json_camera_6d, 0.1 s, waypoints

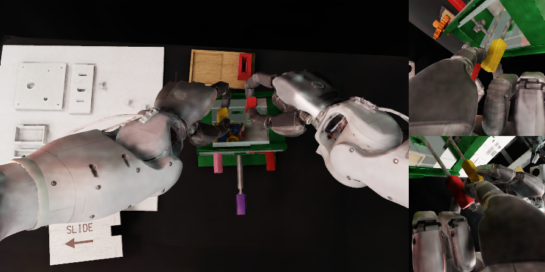R 81 -56 780, -64 15 75, -3 97 -22, 14, tips -40 -86 194, -38 -106 194, -20 -78 101, 0 -78 92, 18 -85 81. L 39 -41 803, 46 17 87, -6 -97 23, 16, tips -45 85 193, -43 109 193, -20 76 99, 0 77 93, 18 84 83. Camera 965, 0 -24 -97
{"right": {"position": [0.081, -0.056, 0.780], "rotation": [0.765, 0.166, 0.622, -0.031, 0.974, -0.223], "gripper": 0.014, "thumb": [-0.040, -0.086, 0.194], "index": [-0.038, -0.106, 0.194], "middle": [-0.020, -0.078, 0.101], "ring": [0.000, -0.078, 0.092], "little": [0.018, -0.085, 0.081]}, "left": {"position": [0.039, -0.041, 0.803], "rotation": [-0.884, 0.159, 0.440, -0.062, -0.972, 0.227], "gripper": 0.016, "thumb": [-0.045, 0.085, 0.193], "index": [-0.043, 0.109, 0.193], "middle": [-0.020, 0.076, 0.099], "ring": [0.000, 0.077, 0.093], "little": [0.018, 0.084, 0.083]}}

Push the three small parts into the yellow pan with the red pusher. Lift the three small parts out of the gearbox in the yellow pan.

{"right": {"position": [0.081, -0.057, 0.780], "rotation": [0.760, 0.169, 0.628, -0.031, 0.974, -0.224], "gripper": 0.000, "thumb": [-0.040, -0.086, 0.194], "index": [-0.037, -0.106, 0.194], "middle": [-0.020, -0.078, 0.101], "ring": [0.000, -0.078, 0.092], "little": [0.018, -0.085, 0.081]}, "left": {"position": [0.038, -0.040, 0.804], "rotation": [-0.885, 0.159, 0.438, -0.061, -0.972, 0.229], "gripper": 0.000, "thumb": [-0.045, 0.085, 0.193], "index": [-0.043, 0.109, 0.192], "middle": [-0.020, 0.076, 0.099], "ring": [0.000, 0.077, 0.093], "little": [0.018, 0.084, 0.083]}}
